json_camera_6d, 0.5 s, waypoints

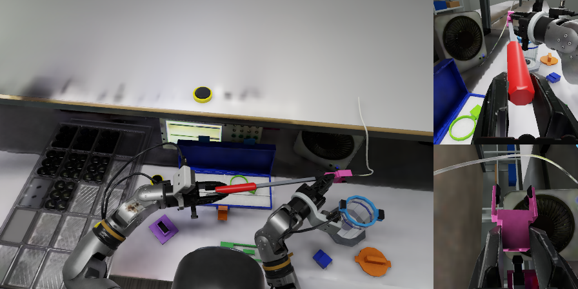R 268 84 724, 75 -53 41, -4 57 82, 22. L 14 106 700, 99 -9 13, 15 81 -57, 18. Camera 820, 1 -58 -82
{"right": {"position": [0.268, 0.084, 0.724], "rotation": [0.664, 0.627, -0.407, -0.041, 0.574, 0.818], "gripper": 0.022}, "left": {"position": [0.014, 0.106, 0.700], "rotation": [0.055, -0.581, -0.812, 0.150, 0.809, -0.568], "gripper": 0.018}}

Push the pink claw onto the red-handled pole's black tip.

{"right": {"position": [0.261, 0.084, 0.723], "rotation": [0.667, 0.624, -0.407, -0.040, 0.576, 0.816], "gripper": 0.000}, "left": {"position": [0.014, 0.106, 0.700], "rotation": [0.058, -0.580, -0.812, 0.150, 0.809, -0.568], "gripper": 0.000}}
